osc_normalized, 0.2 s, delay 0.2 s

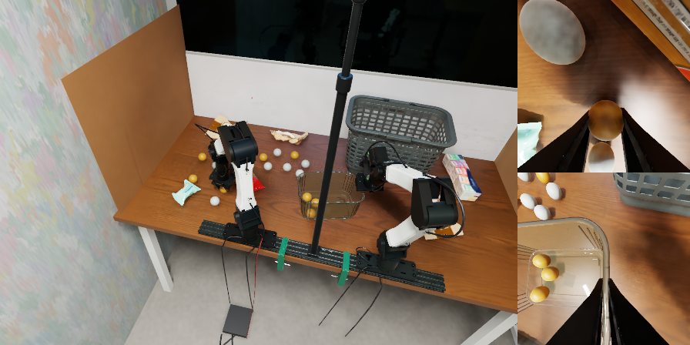R 282 -136 122, 47 25 -85, 27 -95 -13, 7. L 225 430 23, 9 8 -99, -11 -99 -9, 34. Camera -691 41 1022, 71 18 -68, 25 -97 0

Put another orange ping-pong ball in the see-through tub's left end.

[0.000, 0.000, 0.000, 0.000, 0.000, 0.000, 1.00, -0.012, -0.185, 0.210, 0.016, -0.012, 0.005, 0.45]
